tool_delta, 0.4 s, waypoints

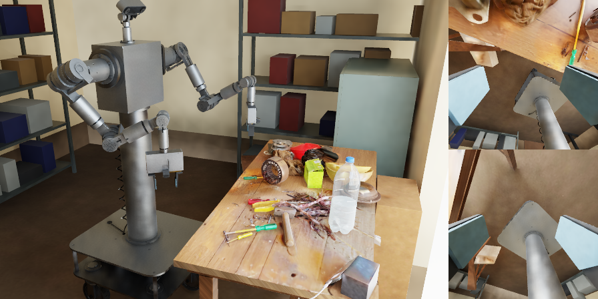R -251 736 1580, 0 100 -1, -97 0 -24, 82. L 145 674 2141, 0 100 -1, 2 -1 -100, 82. Base. Camera 879, 0 34 94, 100 0 0

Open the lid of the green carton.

R500500500 L500500500 B520497494
